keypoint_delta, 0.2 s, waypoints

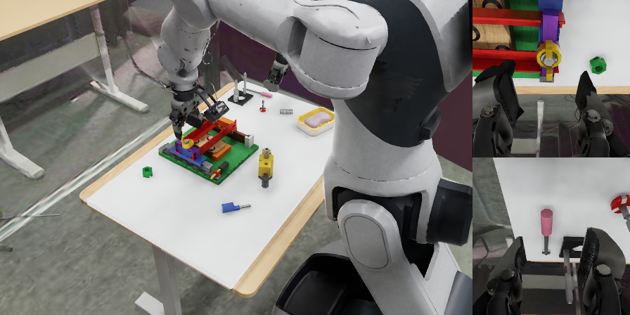R 139 821 1398, -20 97 10, -49 -1 -87, 54. L -143 749 1023, -1 100 -1, -54 -1 -84, 54. Camera 883, 0 64 77, 100 0 0

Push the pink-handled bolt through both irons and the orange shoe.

R501503503504500498504501508 L500500500498500496503500504
